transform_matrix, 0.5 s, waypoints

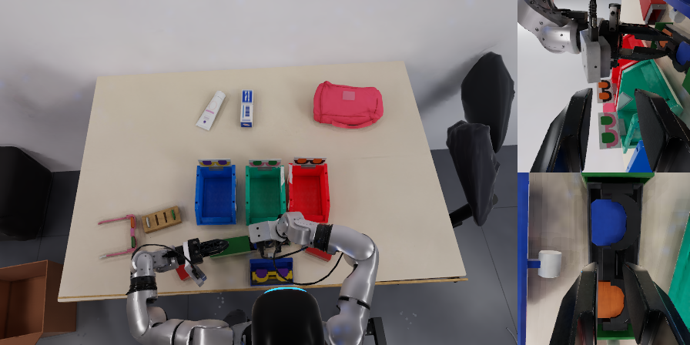R 261 6 37, -6 33 -94, 99 17 0, 18. L 228 131 126, 25 -96 -8, -2 8 -100, 31. Camera 33 38 1035, 41 0 -91, 0 -100 0
right matrix: -0.161 0.985 -0.060 0.261 0.930 0.171 0.326 0.006 0.331 -0.003 -0.944 0.037; gripper: 0.018
left matrix: -0.967 -0.017 0.254 0.228 -0.255 0.075 -0.964 0.131 -0.003 -0.997 -0.077 0.126; gripper: 0.031

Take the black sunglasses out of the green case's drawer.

right matrix: -0.152 0.986 -0.068 0.260 0.928 0.166 0.335 0.007 0.341 -0.013 -0.940 0.029; gripper: 0.000
left matrix: -0.967 -0.014 0.255 0.228 -0.255 0.072 -0.964 0.131 -0.005 -0.997 -0.074 0.126
